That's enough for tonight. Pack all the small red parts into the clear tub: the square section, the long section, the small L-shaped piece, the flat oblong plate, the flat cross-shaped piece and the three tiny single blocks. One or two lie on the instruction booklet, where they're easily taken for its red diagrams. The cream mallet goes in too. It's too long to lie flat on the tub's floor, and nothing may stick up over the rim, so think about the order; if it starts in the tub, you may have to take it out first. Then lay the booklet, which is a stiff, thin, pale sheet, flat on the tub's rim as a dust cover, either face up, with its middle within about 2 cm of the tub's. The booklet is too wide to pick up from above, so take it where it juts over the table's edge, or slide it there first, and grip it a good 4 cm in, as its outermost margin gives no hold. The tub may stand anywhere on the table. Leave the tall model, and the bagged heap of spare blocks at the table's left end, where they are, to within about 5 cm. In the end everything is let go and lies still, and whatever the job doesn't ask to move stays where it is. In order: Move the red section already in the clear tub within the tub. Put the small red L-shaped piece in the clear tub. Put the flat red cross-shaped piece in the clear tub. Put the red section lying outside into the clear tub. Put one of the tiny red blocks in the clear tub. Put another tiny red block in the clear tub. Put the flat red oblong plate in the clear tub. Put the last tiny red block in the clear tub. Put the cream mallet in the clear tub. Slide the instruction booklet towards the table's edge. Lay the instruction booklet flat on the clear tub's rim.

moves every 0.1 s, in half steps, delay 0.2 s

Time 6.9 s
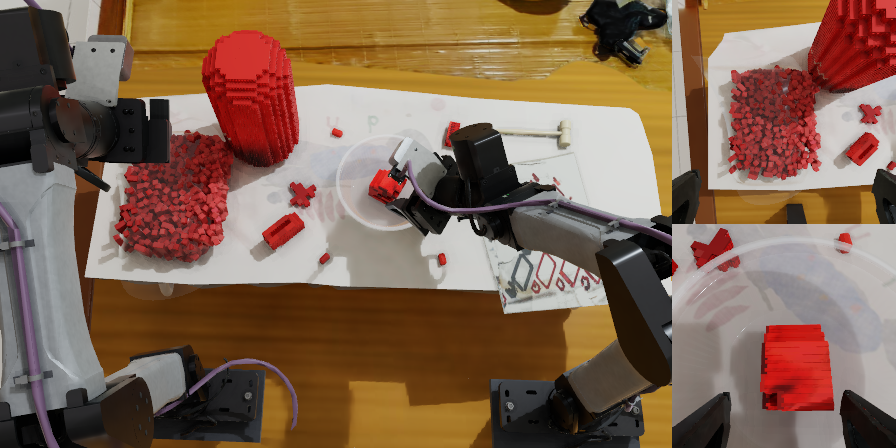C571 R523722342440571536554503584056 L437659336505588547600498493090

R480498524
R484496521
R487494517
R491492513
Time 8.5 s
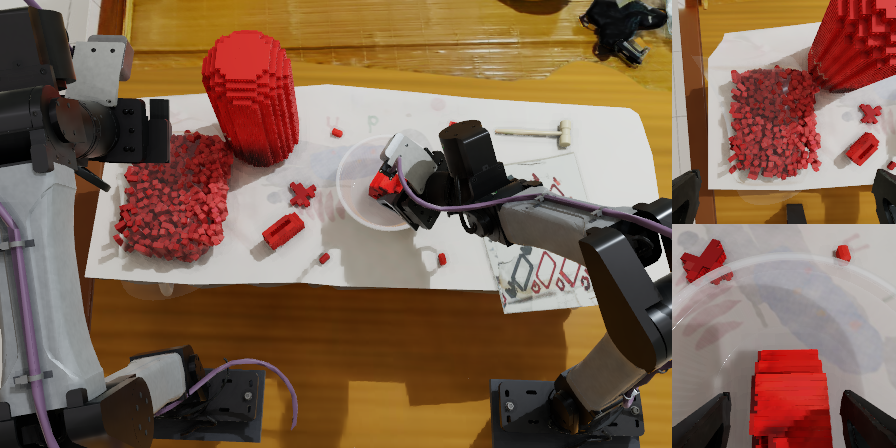C571 R520723345439570538554502584056 L437659336505588547600498493090

hold
hold
R500500500500500500460
R500500500500500500460
R500500500500500500463
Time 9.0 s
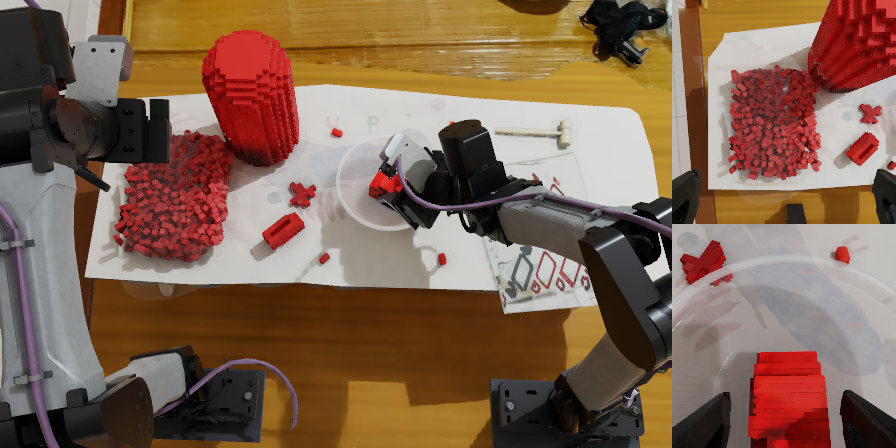C571 R520723345439570538554502584056 L437659336505588547600498493090

R500498500500500500469
R500498500500500500469
R500500500500500500469
R500488500498504498490
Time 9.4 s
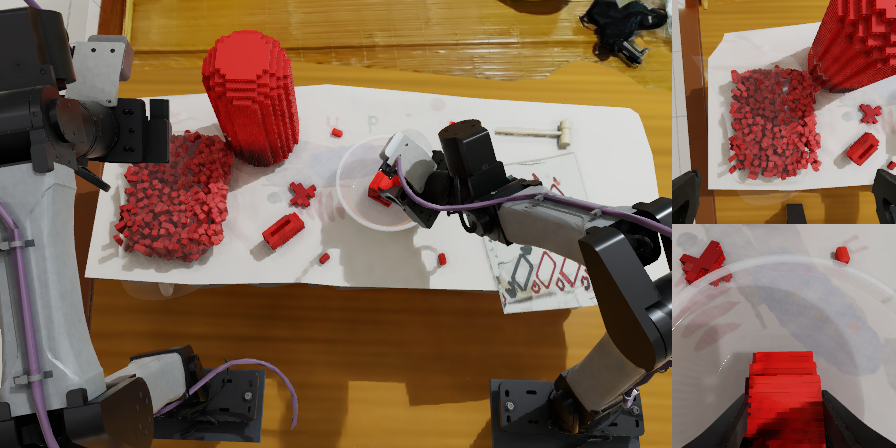C571 R520723345439570538554501584032 L437659336505588547600498493090

R502476500495508494490
R502472498489520489490
R504472498484530483490
R510472495482538479490
R516478495480544476490
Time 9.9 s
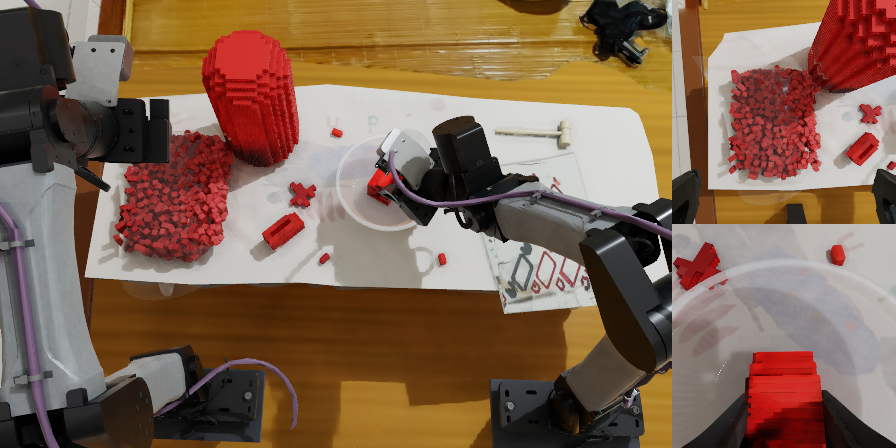C571 R519722345442572538557502582032 L437659336505588547600498493090

R523486492478548474490
R527490492474550474490
R529494489472550476490
R531502489468552477490
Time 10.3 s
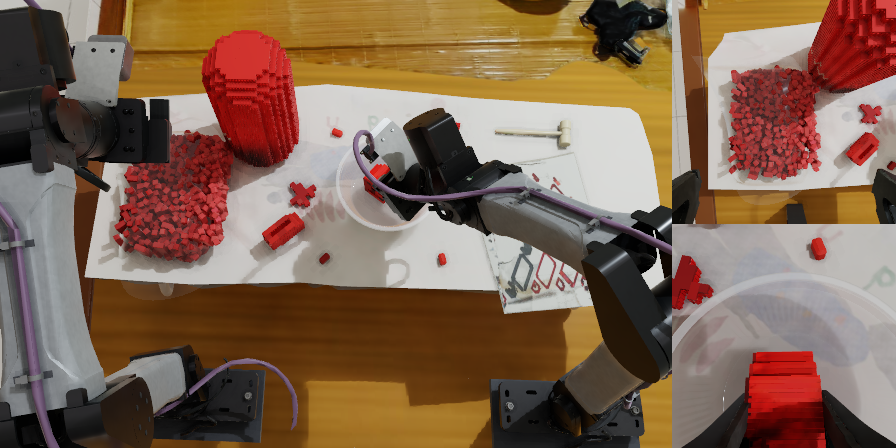C571 R517718346458581541572502570032 L437659336505588547600498493090

R533514483466552475490
R534522477462550475490
R534520475462550475490
R534516475464550477490
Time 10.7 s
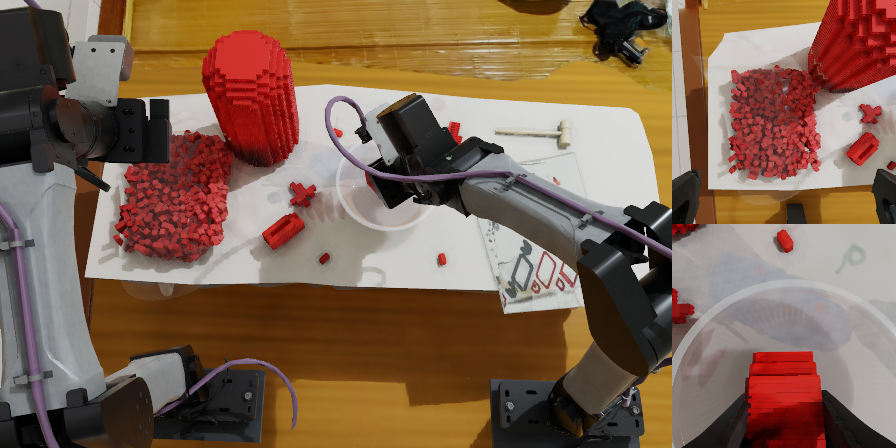C571 R517715347473588539586503551032 L437659336505588547600498493090

R532512473462548479490
R534512471460548481490
R533512469458548484490
R533512469458548484490
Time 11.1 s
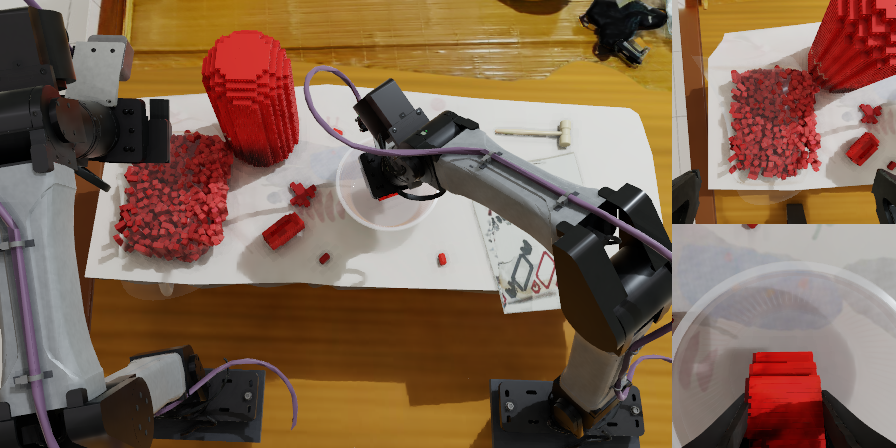C571 R518716347487595529595504530032 L437659336505588547600498493090

R533512467457548486490
R531510465457548488490
R531510463455548490490
R535508463455548492490
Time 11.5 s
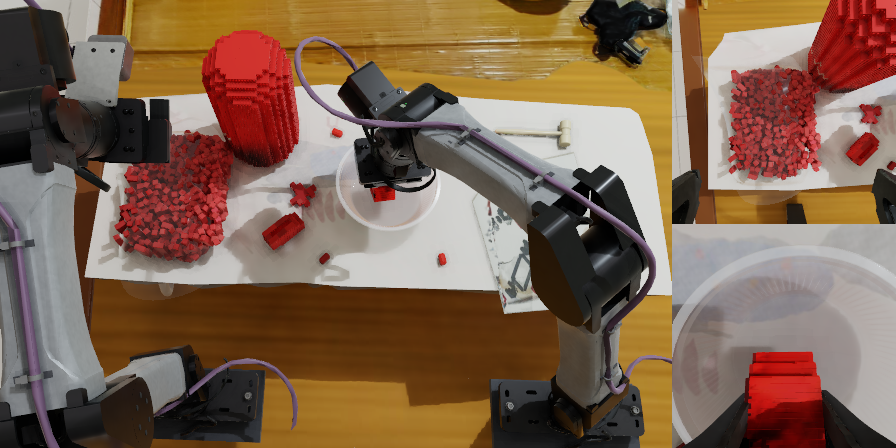C571 R517716346495599516600504509032 L437659336505588547600498493090

R535508465453548496490
R533508463454548498490
R529506463454546500490
R525506464454546500490
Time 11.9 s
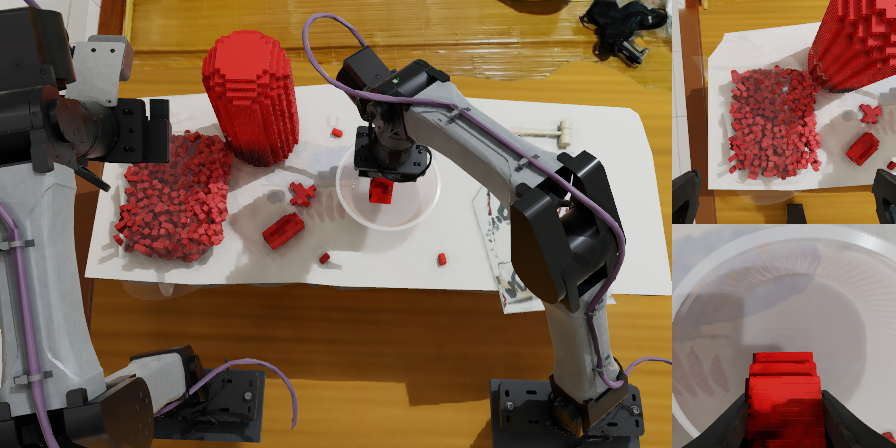C571 R518717346496600501599505486032 L437659336505588547600498493090

R523506464454546502490
R521506464454546504490
R521506462454546506490
R519506464455546510490
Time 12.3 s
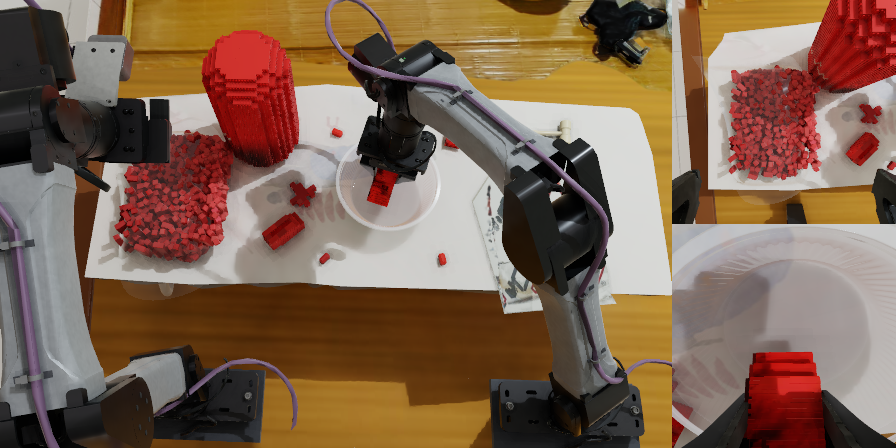C571 R518718345490599487593504464032 L437659336505588547600498493090

R515506465457546512490
R513506467457546514490
R511510465457546516490
R511516465457546518490
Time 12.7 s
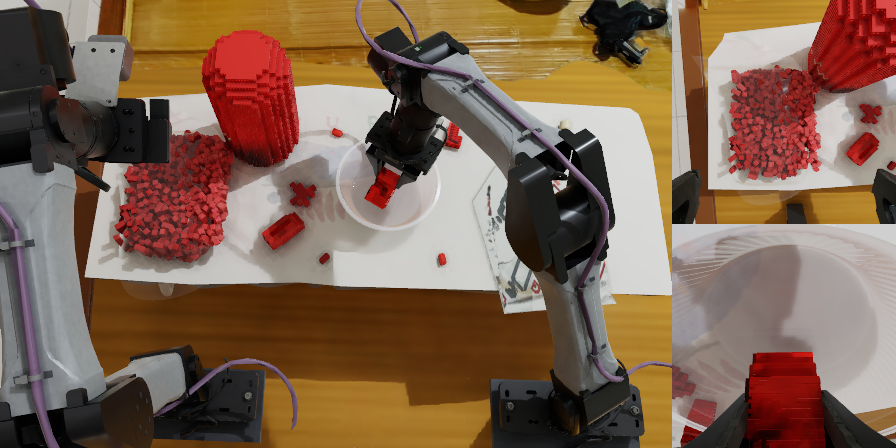C571 R519719344479595476583505444032 L437659336505588547600498493090

R509518467460546520490
R506512471464544521490
R502506478471534519490
R500500480479526516490
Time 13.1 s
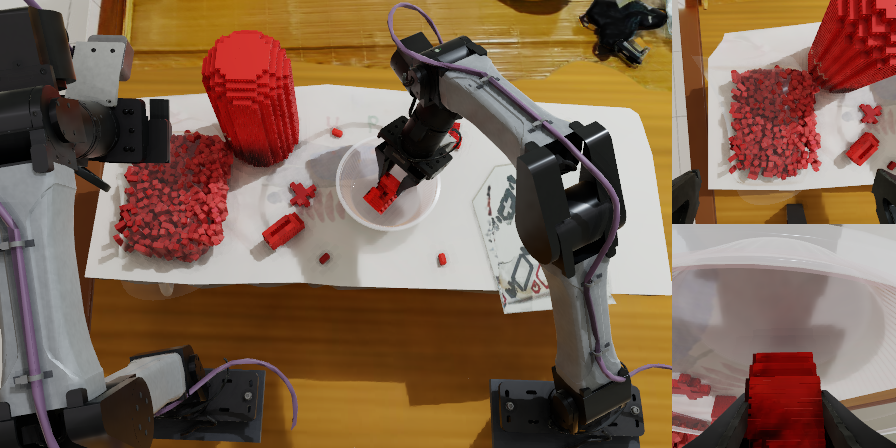C571 R520721343466589469570502429032 L437659336505588547600498493090

R499496484485516511490
R502500482489510507490
R507500483492504503490
R510498481492502499490
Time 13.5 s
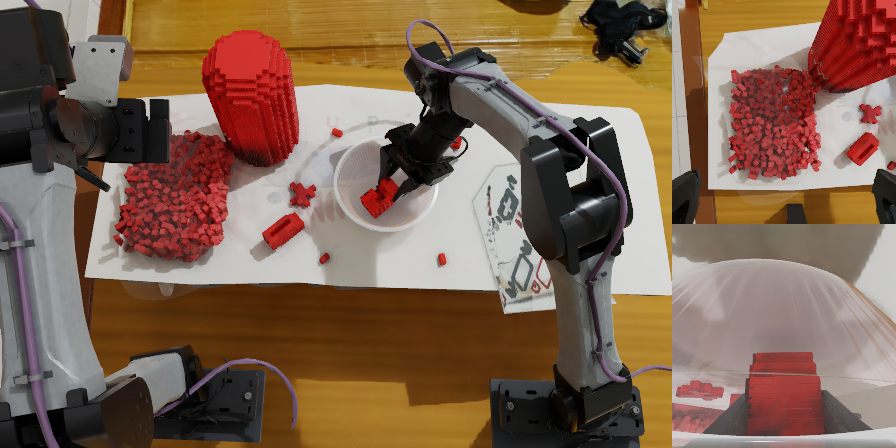C571 R519724342455583467559500419032 L437659336505588547600498493090

R515498483492502497490
R514498481492502497490
R514498481492502497490
R514498481492502497490
R514498481492502497490
R514498481492500497490
R514498481492500497490
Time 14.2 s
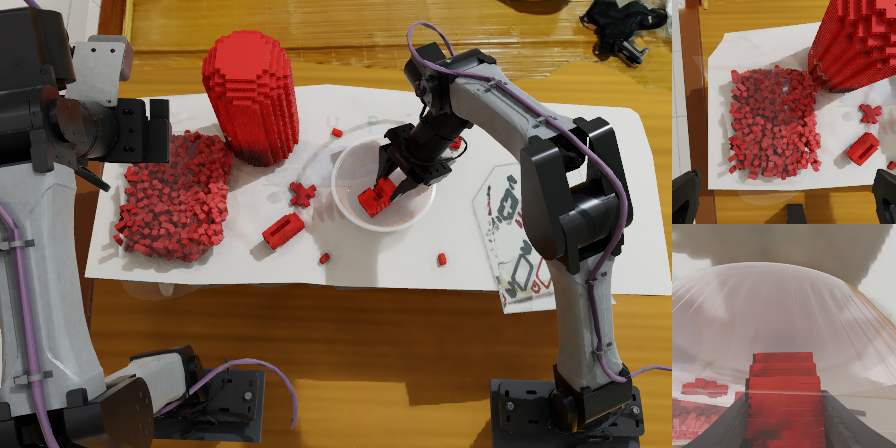C571 R518725342452581467558501418032 L437659336505588547600498493090

R514498481492500497490
R514498481492500497490
R514498481492500497490
R514498481492502497490
R514498481492500497490
R513496483494500497490
R513496487495500494490
R511496487
R511496487
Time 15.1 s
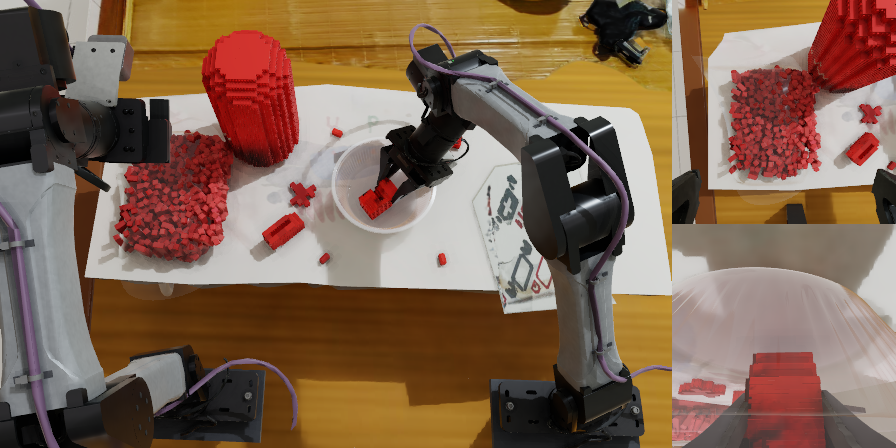C571 R519725341451581466557500418032 L437659336505588547600498493090

R511496487
R511496487
R511496487
R511496489
R508496495
R506496497
R504496500
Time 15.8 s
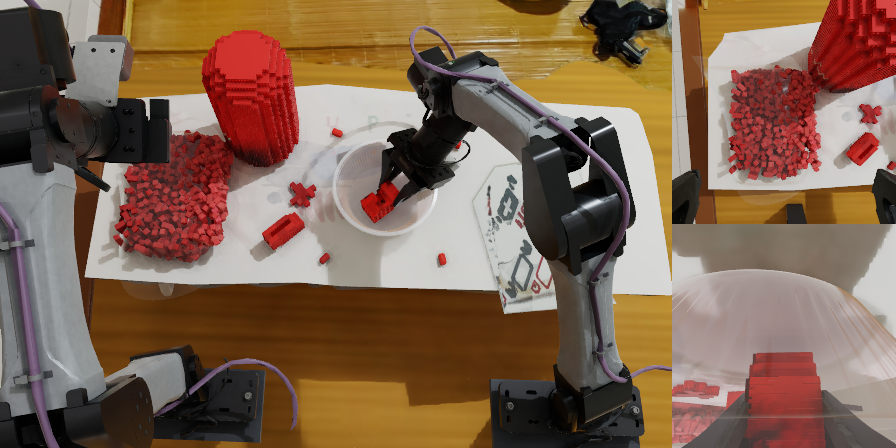C571 R519725340452580465557498418032 L437659336505588547600498493090

R502496500
R502492500
R502490500
R502488500
R502486500
R502486498
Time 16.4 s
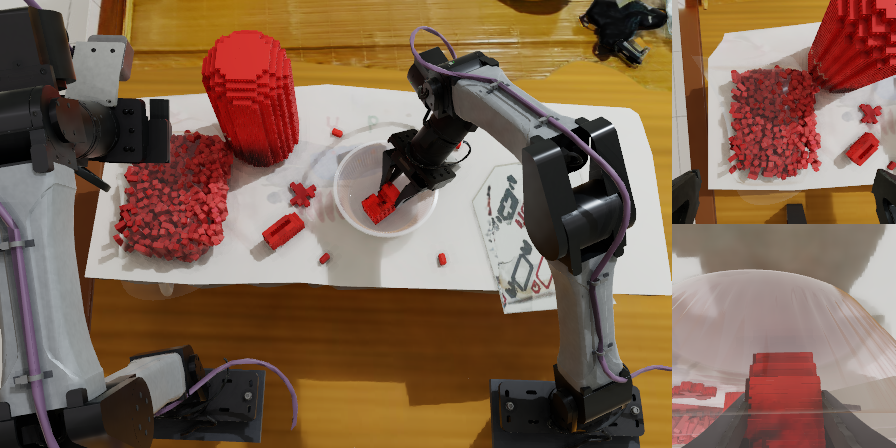C571 R520725339453581464557497418032 L437659336505588547600498493090

R502488496
R501488494
R499488492
R496492496
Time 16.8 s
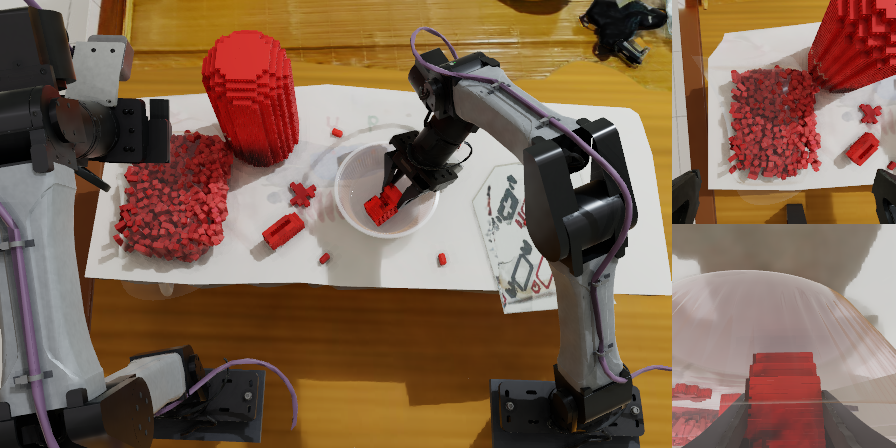C571 R521725338454581464557495418032 L437659336505588547600498493090

R494494501505500506490
R491496507506500505490
R491498509506500505490
R491498509505500506490
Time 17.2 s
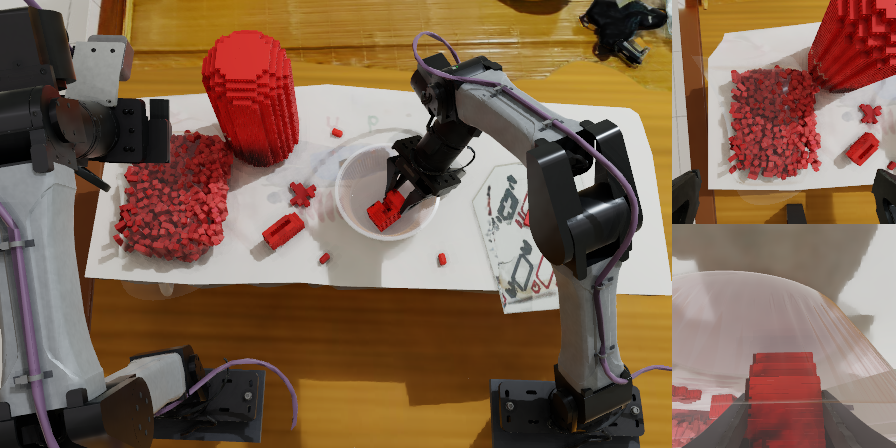C571 R522725336455581463557494418032 L437659336505588547600498493090

R491498509505500506490
R491498509505500506490
R491498509505500506490
R491496509505500506490
R491496509505500506490
R491498509504500504490
R491498509504500504490
R491498509504500504490
R491496509505500506490
R491498509505500506490
R493498509504500504490
R493498507
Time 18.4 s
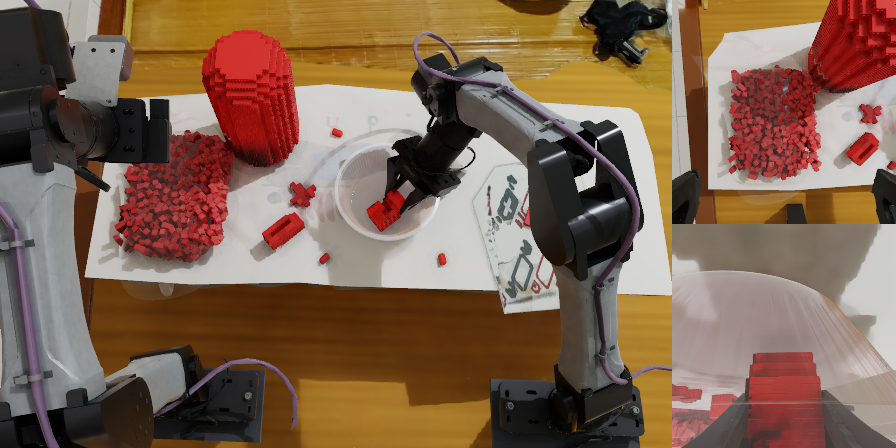C571 R522725336455581463557495418032 L437659336505588547600498493090

R493498507
R495498506
R495498506
R495498506
R495496506
R495496506
R495498506
R495498506
R495496506
R495498506
R495496506
R495496506
R495492506508500499490
R495488506512500495490
R499484506517500488490
R500480504521500482490
R500480498523498482490
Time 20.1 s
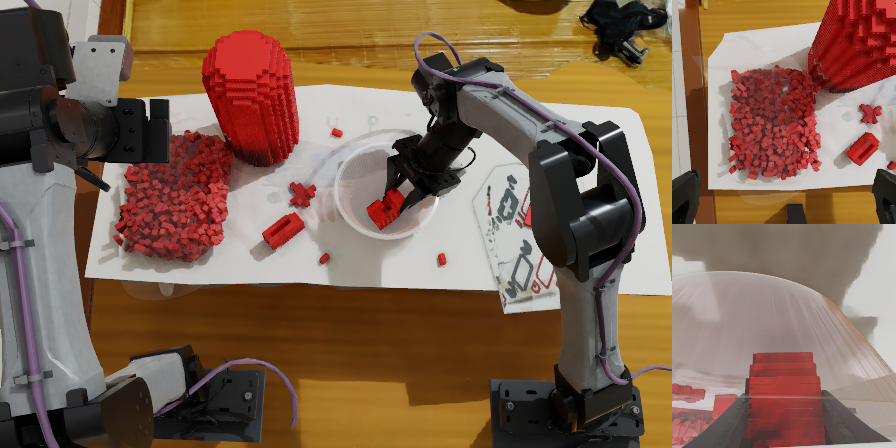C571 R522724337455583466557497418032 L437659336505588547600498493090

R502482498523498482490
R506488497517500484490
R508492499513502489490
R506498499509502493490
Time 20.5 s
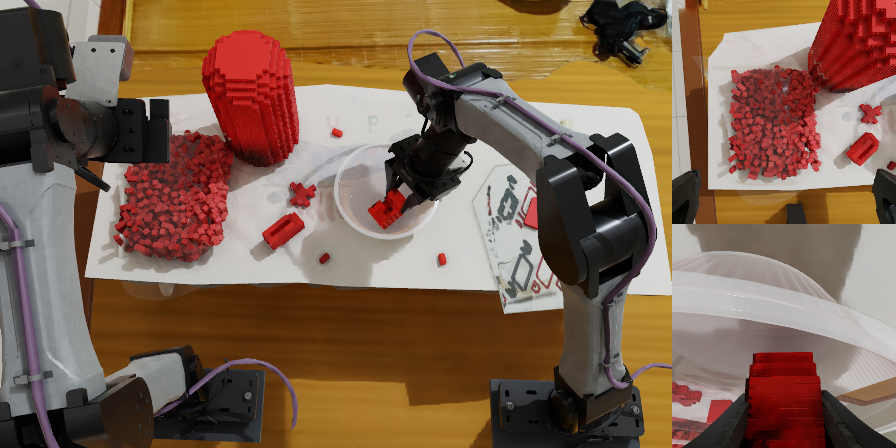C571 R522722336463589473558499418032 L437659336505588547600498493090

R504500498506502495490
R498498500
R494498501
R494496501
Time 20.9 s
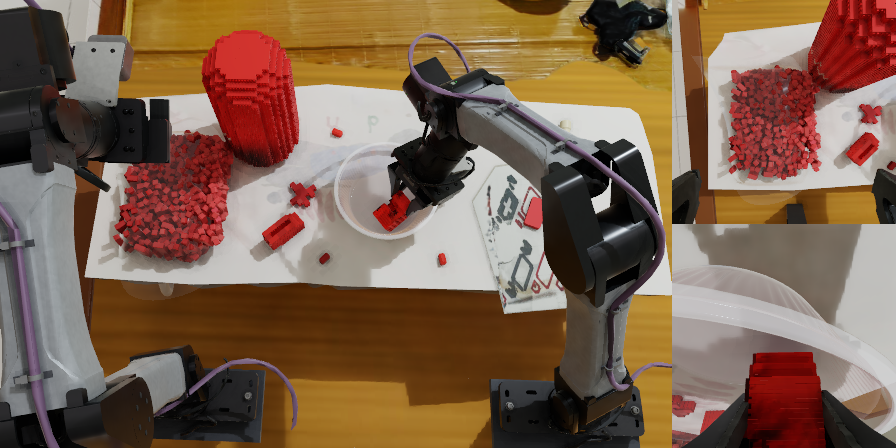C571 R524723335467591476557499418032 L437659336505588547600498493090

R494496501
R494496501
R492496501
R492496501
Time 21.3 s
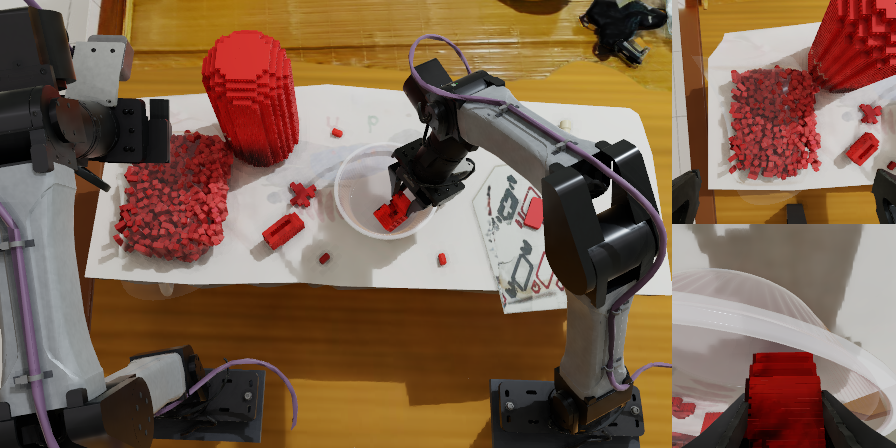C571 R524723335467592477557500418032 L437659336505588547600498493090

R494496501
R496496502
R496496502
R496496502
R496496502
R496496502
R496496502
R496496502
R496496502
R496496502
R498496502
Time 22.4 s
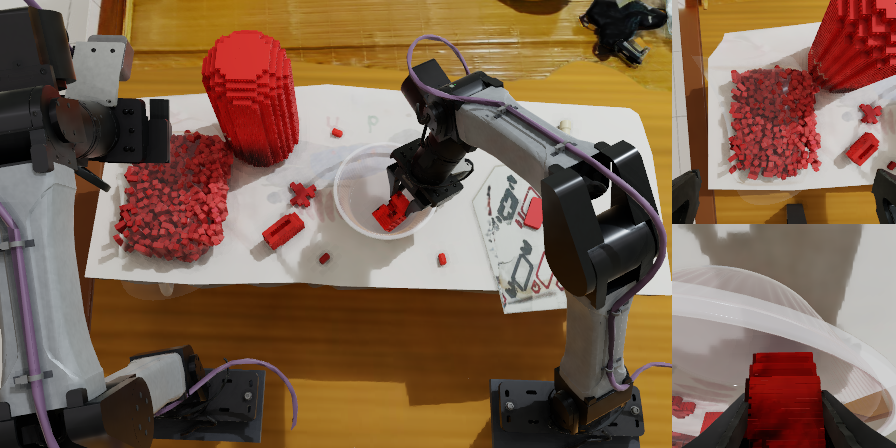C571 R524723335467592477557500418032 L437659336505588547600498493090

hold
hold
hold
R498496502
R498496502
R498496502
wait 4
R500498502500500500514
R500498500500500500512
R500500500500500500511
hold
hold
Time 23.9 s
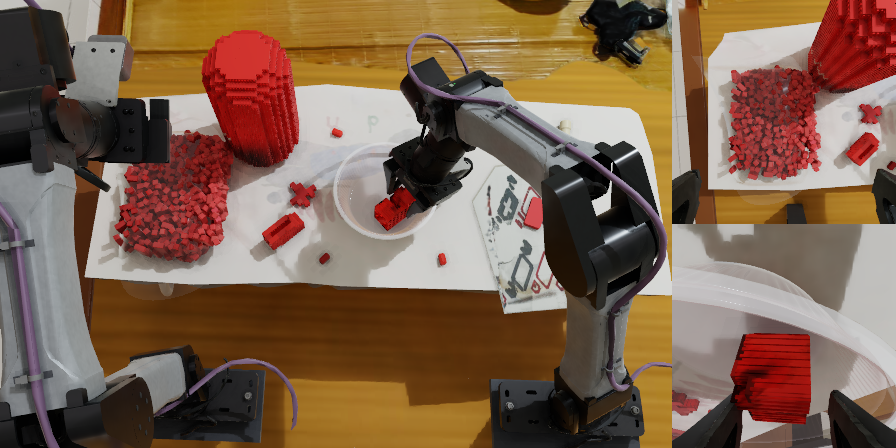C571 R523722335467592478557501418044 L437659336505588547600498493090

hold
R502496498
R502490498
R502478498
R502466498
R508452501
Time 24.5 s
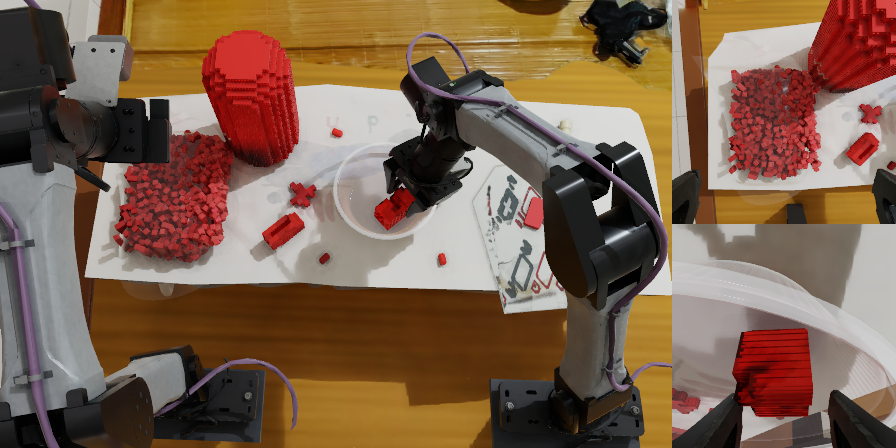C571 R523722335467592478557501418044 L437659336505588547600498493090

R514444505
R528454518500492496500
R538466527501486492500
R551484534505474486500
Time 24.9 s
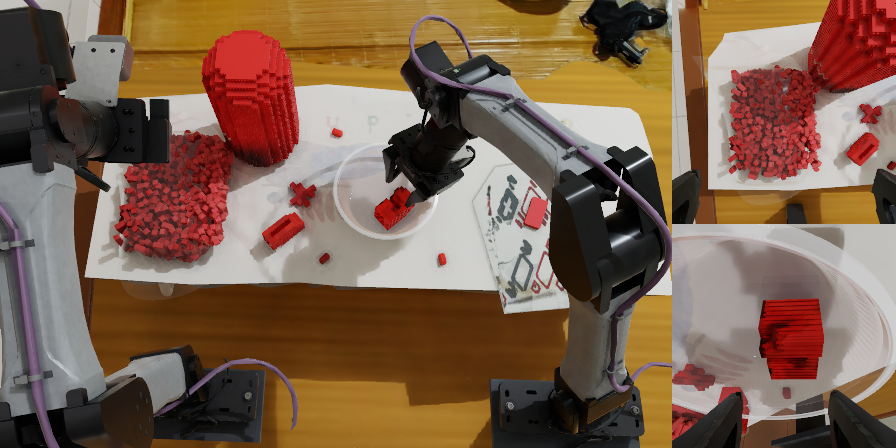C571 R522714337466592480557504418044 L437659336505588547600498493090

R557506535506466479500
R561530535506458475500
R565542534504456474500
R570542544506454473500
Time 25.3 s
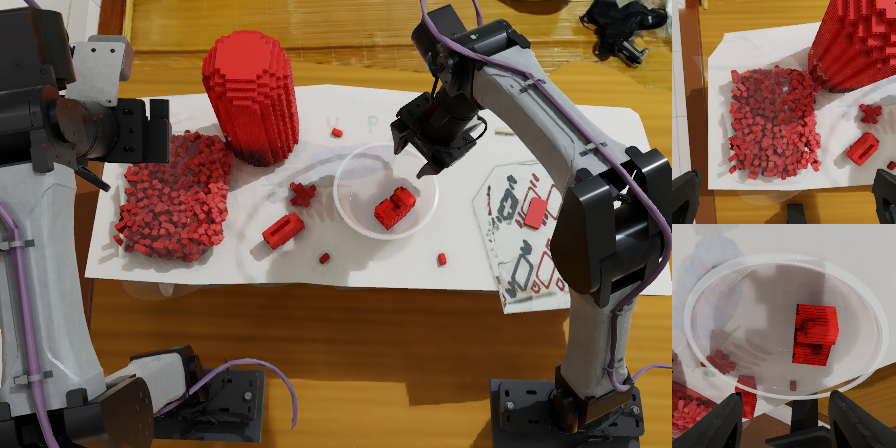C571 R526705345470594487566510426044 L437659336505588547600498493090

R575540554510454473500
R575540556510452473500
R573544554510452473500
R568548548510452473500
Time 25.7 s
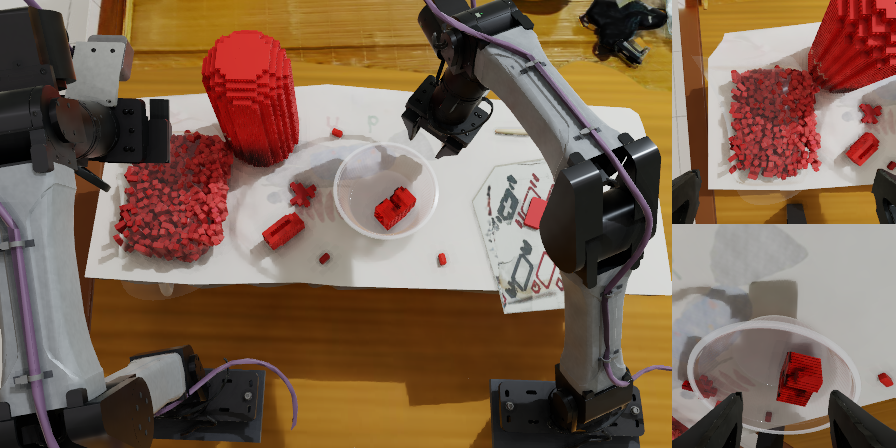C571 R534706354482598490580509441044 L437659336505588547600498493090

R564550543510452473500
R560556545508458477500
R557562555506466481500
R549578550503478486500
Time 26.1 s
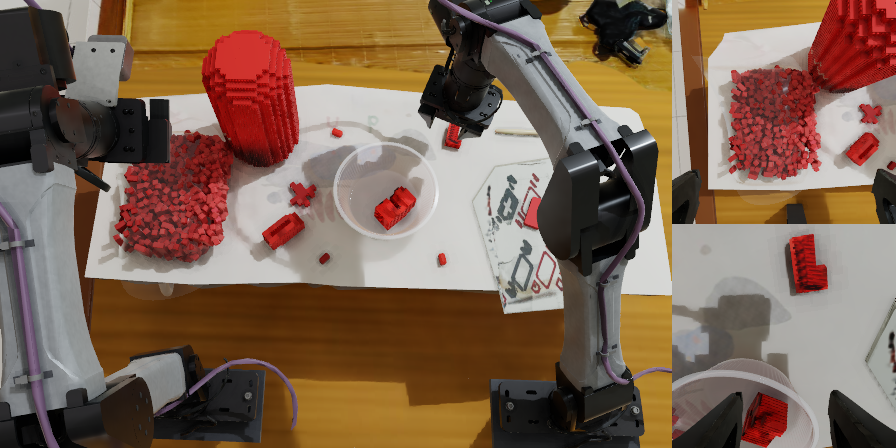C571 R541708360492600496591505458044 L437659336505588547600498493090

R540592541499486490500
R528578524497492492500
R519582510495494494500
R516584503494496495500
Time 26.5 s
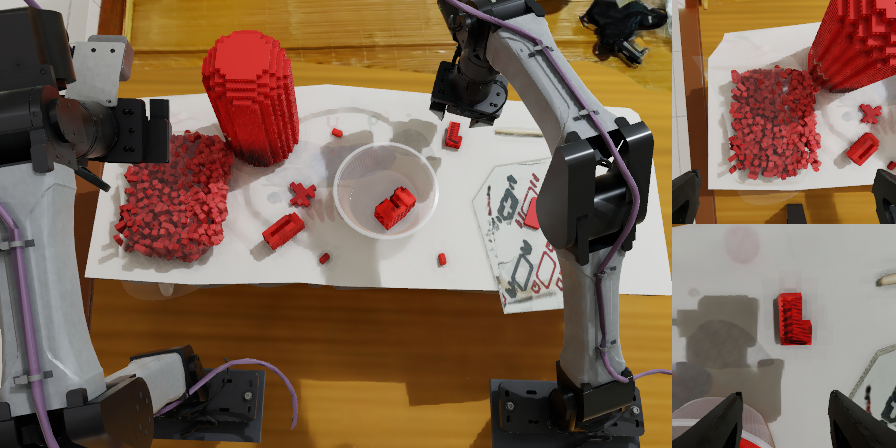C571 R547714367498600501595502470044 L437659336505588547600498493090

R516588501494498495500
R516582503494498495500
R516570503494500495500
R514566499492500495500
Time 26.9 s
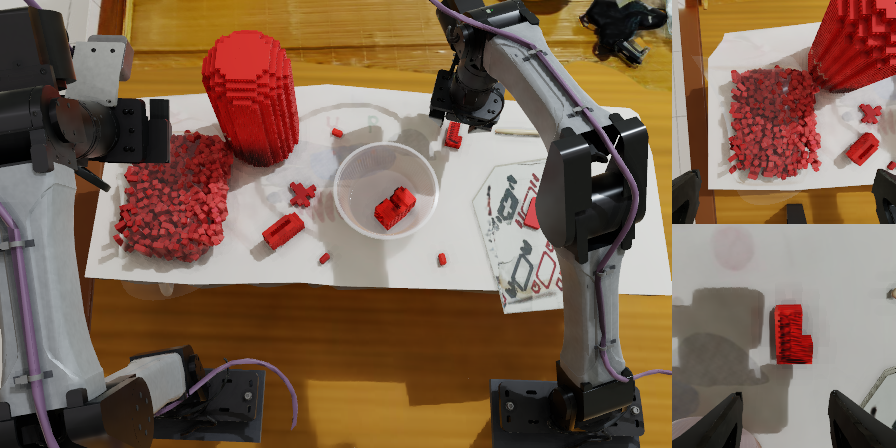C571 R547719368499600501596502472044 L437659336505588547600498493090

R514564497492500495500
R513568493492500495500
R513570491490500495500
R511570489490500495500
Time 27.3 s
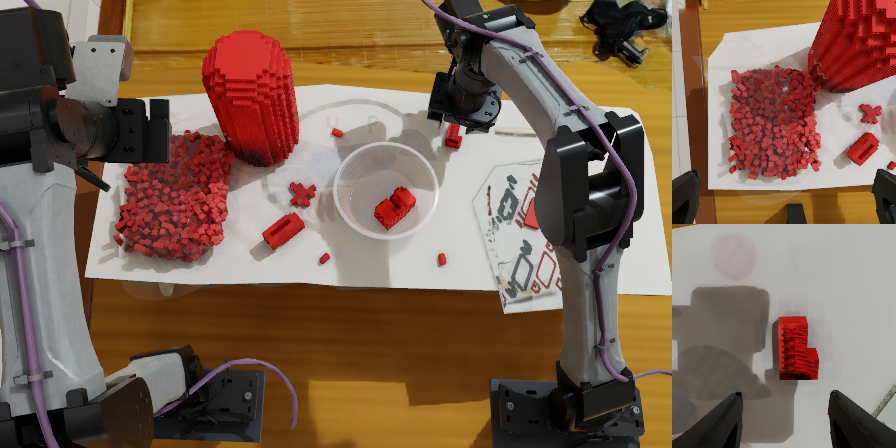C571 R547722369498600502596502472044 L437659336505588547600498493090

R509568491492500495500
R511562491490500495500
R513556491490500495500
R513552493492500495500
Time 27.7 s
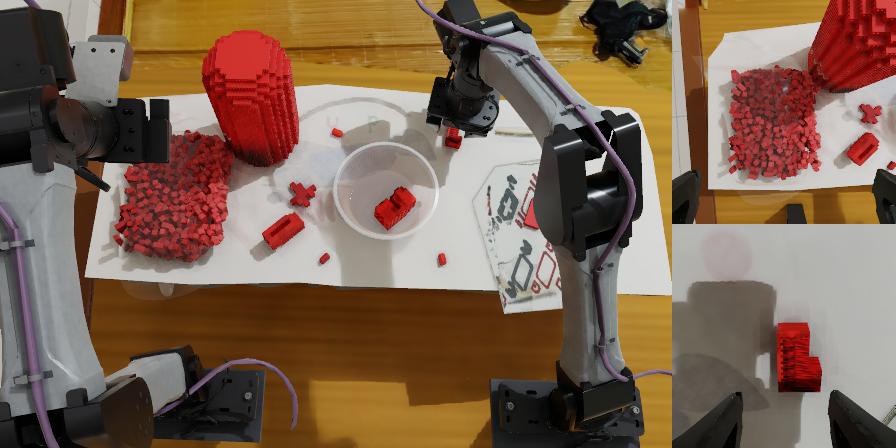C571 R547725369498600502596502472044 L437659336505588547600498493090

R511548493492500495500
R513546491492500495500
R515546491490500495500
R515546491490500495500
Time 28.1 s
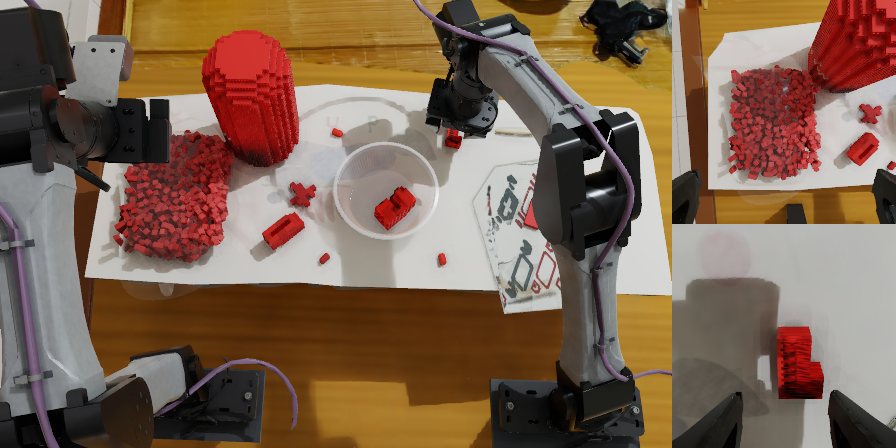C571 R547726369498600502596502472044 L437659336505588547600498493090

R513546489490500495500
R513546489490500495500
R513546491492500495500
R513546491490500495500
R513546489490500495500
R513546489490500495500
R513546491490500495500
R513546489490500495500
R513546491490500495500
R513546491492500495500
R513546491492500495500
R513546491490500495500
R513546489490500495500
R513546489490500495500
R513546489490500495500
R513546489490500495500
R513546489490500495500
R513546489490500495500
R515546493490500495500
R514542495492500495500
R510528497494500497500
R508512501
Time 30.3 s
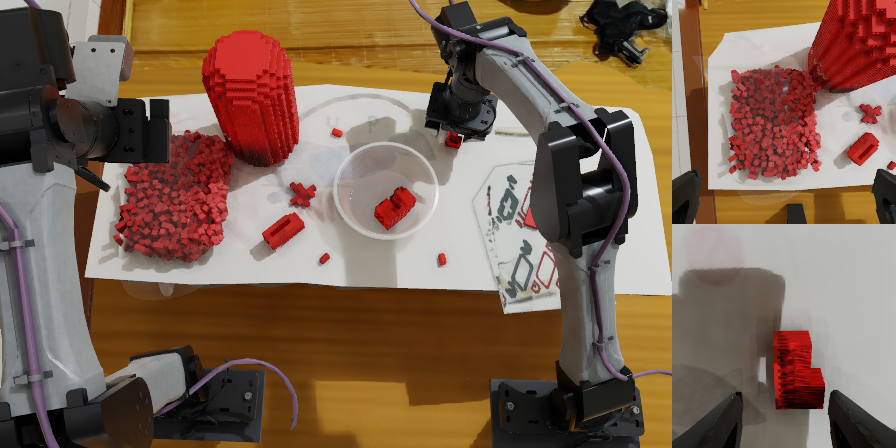C571 R547729368499600500596501472044 L437659336505588547600498493090

R506506503
R506506505
R506506505
R506506505
R506506505
R506506505
R506506503
R506502501
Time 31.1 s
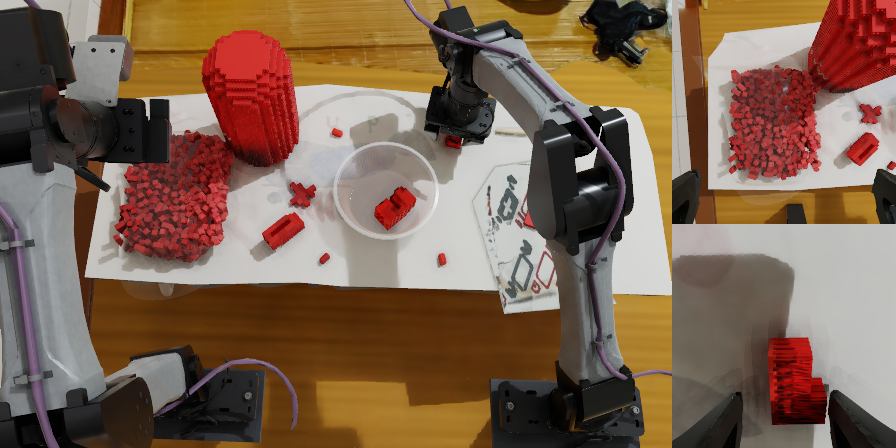C571 R547731368500600498596500472044 L437659336505588547600498493090

R504500502
hold
hold
R502500502502500500460
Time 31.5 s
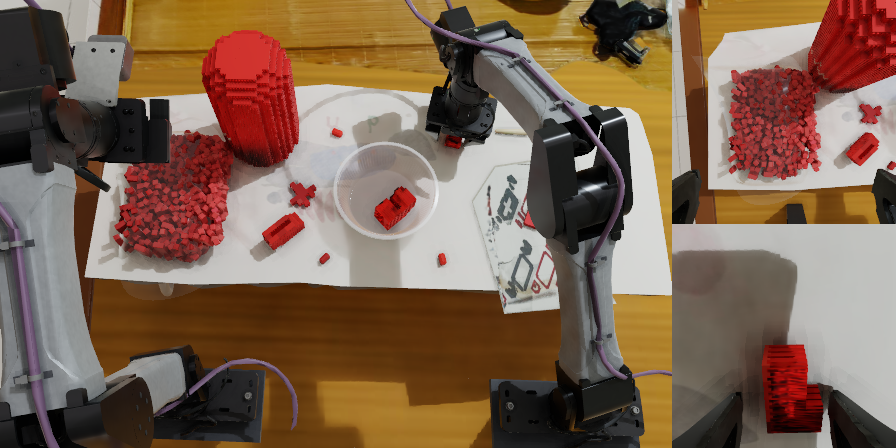C571 R548732368500600498596499472044 L437659336505588547600498493090

R502500502502500500460
R502500500500500500477
R502500500500500500477
R502500500500500500477
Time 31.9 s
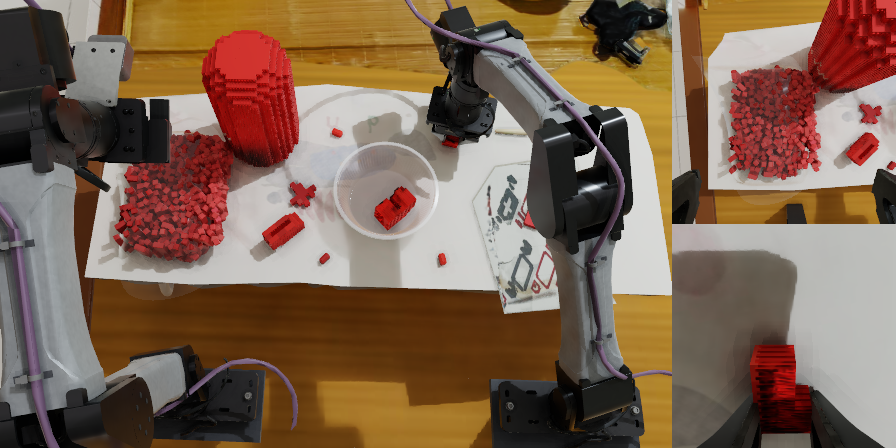C571 R548732368500600498596499472024 L437659336505588547600498493090

R502466500
R502432500
R496400496
R491382487
R479388464502506500490
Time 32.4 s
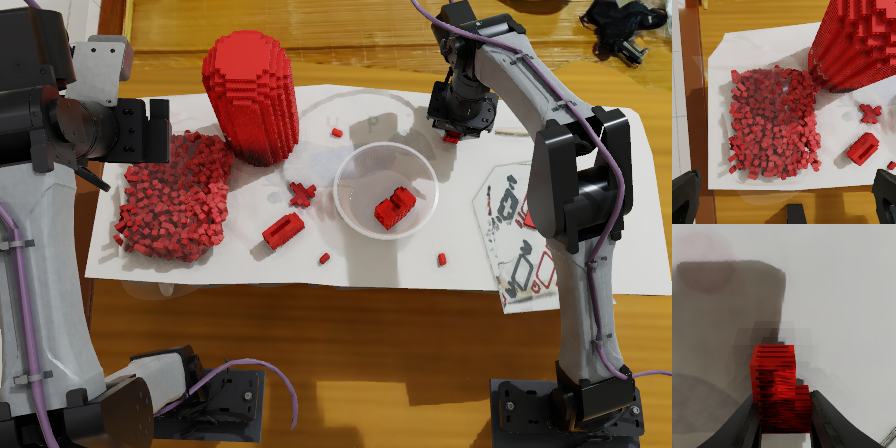C571 R548729369500600498596499472024 L437659336505588547600498493090

R465396445504510502490
R448414428500522500490
R431428424498530500490
R438448437498532500490
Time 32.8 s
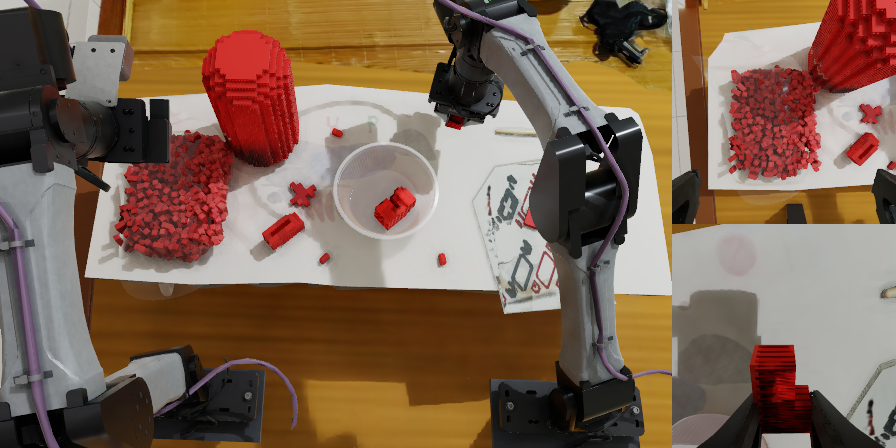C571 R546715368500600499595500469024 L437659336505588547600498493090

R444470435496534500490
R446478434498538500490
R442480431500538500490
R430478432504538502490
